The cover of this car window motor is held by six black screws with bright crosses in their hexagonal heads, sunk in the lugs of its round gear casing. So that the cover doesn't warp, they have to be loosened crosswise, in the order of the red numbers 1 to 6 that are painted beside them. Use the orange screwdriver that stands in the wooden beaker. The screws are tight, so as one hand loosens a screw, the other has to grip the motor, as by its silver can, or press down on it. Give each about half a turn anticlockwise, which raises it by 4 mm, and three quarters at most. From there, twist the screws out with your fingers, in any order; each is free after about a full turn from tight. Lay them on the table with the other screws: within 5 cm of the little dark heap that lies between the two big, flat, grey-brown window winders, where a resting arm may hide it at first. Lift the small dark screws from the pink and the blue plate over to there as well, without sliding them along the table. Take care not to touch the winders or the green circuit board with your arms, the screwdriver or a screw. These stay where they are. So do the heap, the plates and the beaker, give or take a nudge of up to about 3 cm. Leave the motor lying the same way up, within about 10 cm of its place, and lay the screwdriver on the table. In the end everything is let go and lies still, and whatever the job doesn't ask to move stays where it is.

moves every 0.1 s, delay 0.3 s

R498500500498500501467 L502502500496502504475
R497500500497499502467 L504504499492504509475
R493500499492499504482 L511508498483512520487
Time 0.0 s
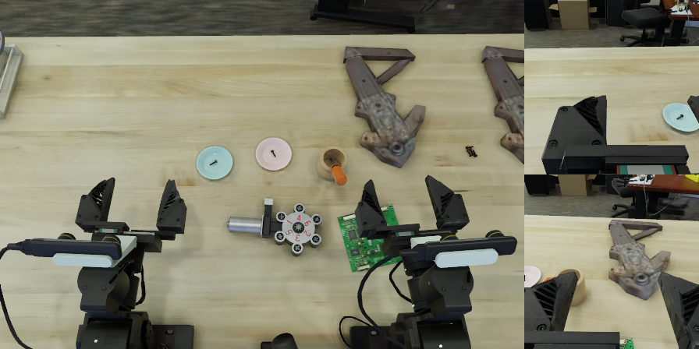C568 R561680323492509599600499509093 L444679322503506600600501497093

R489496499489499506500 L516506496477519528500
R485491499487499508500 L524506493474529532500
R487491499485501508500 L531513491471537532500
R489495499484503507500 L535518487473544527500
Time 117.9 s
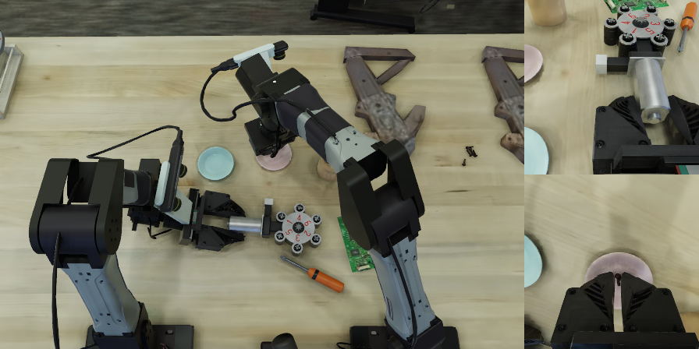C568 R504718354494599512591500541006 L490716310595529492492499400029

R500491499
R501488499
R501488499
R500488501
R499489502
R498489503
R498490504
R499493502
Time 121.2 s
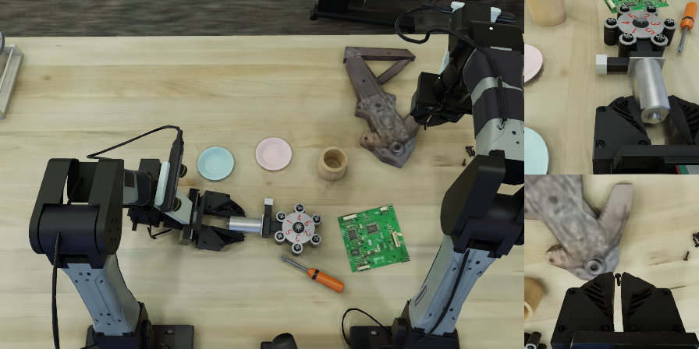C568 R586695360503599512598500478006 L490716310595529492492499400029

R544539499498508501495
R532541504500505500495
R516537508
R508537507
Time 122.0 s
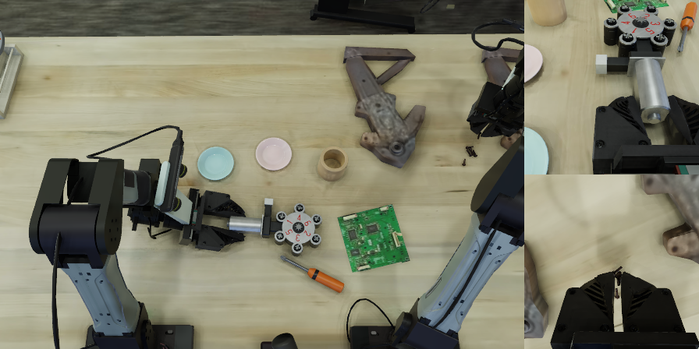C568 R616710361505599510590500457006 L490716310595529492492499400029

R503514503
R502511502
R502510500
R502511498
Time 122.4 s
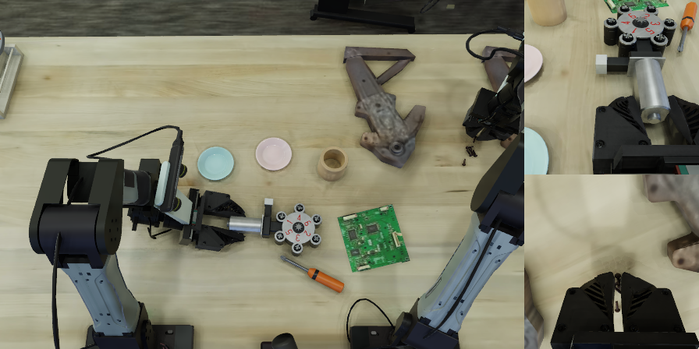C568 R617715362506599511590500457006 L490716310595529492492499400029

R501511498
R501511498
R500509498
R500506499
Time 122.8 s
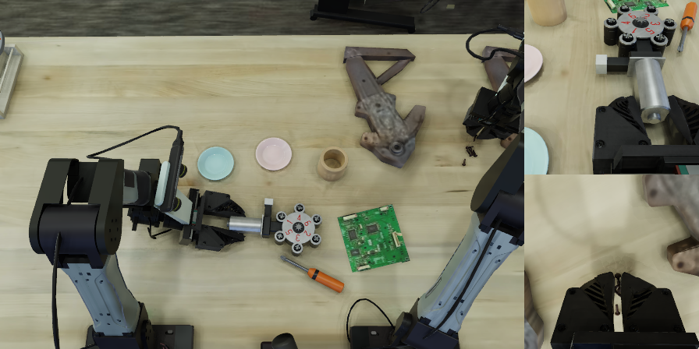C568 R617715363506599512590500457006 L490716310595529492492499400029

hold
hold
hold
hold
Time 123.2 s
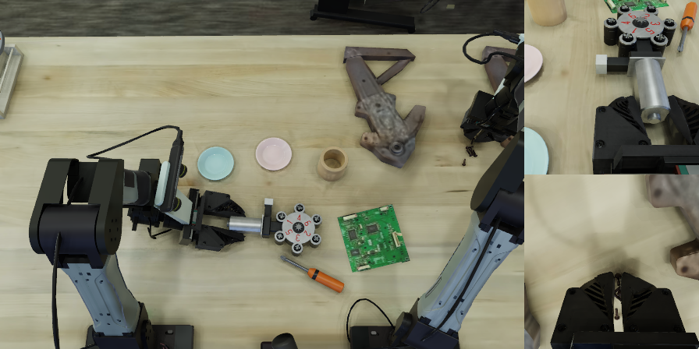C568 R617718362506599511591500458006 L490716310595529492492499400029

hold
R500500499500500500506
hold
R500500499500500500509
hold
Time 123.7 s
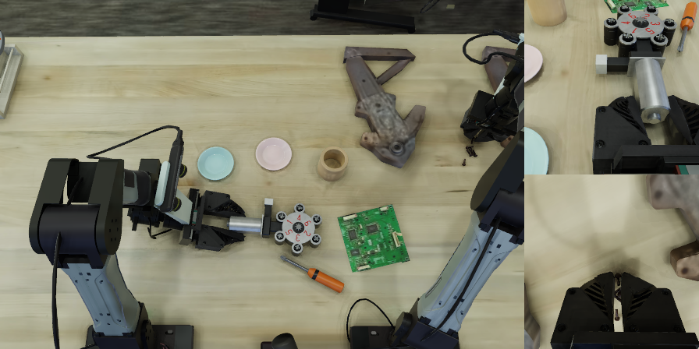C568 R617718362506599511591500458006 L490716310595529492492499400029

R500499501501500500514
R500499500501500500507
hold
hold
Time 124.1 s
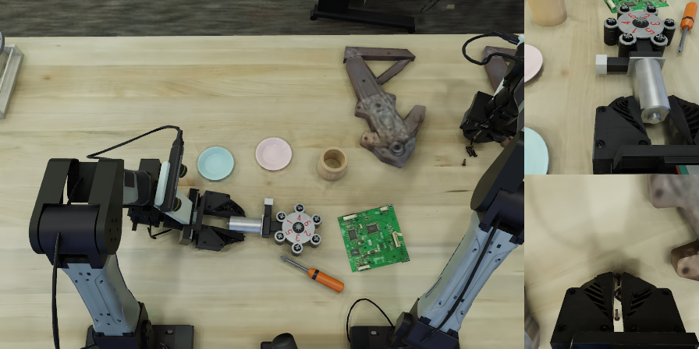C568 R617719362505599511591500458008 L490716310595529492492499400029

hold
hold
hold
hold
